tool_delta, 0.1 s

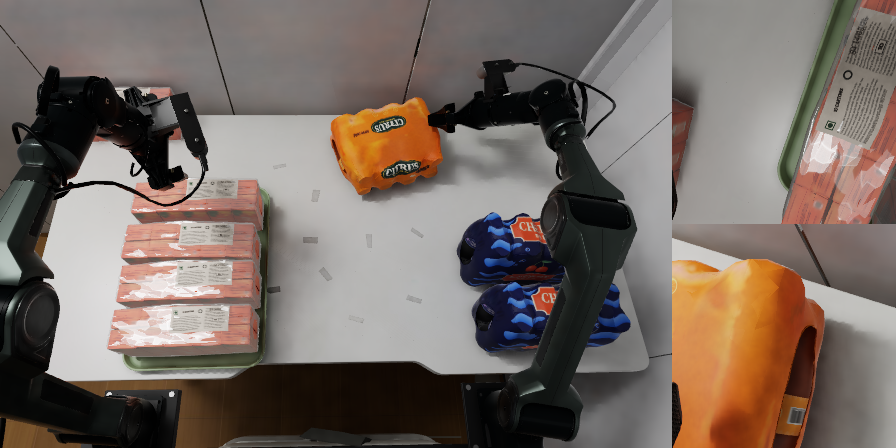R 257 745 577, -56 71 43, 81 36 45, 98. L -261 627 408, 12 94 33, 36 27 -89, 99. Camera 862, 2 92 40, 100 -2 0

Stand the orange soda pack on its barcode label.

R499495494514505523501 L531511523489508476501
